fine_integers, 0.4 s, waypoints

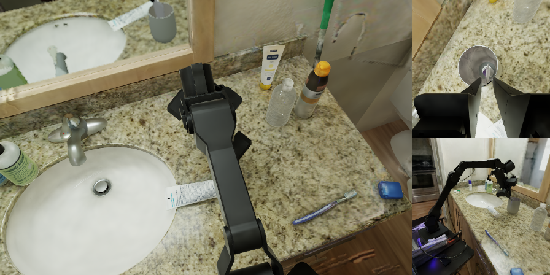R 444 -279 132, 34 -39 -86, -94 -20 -28, 17. Camera 146 0 758, 39 -35 -85, -67 -74 -1
44417,-27909,13177,22327,-19435,8121,1675

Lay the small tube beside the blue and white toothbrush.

44578,-28404,12416,22317,-19411,8287,0
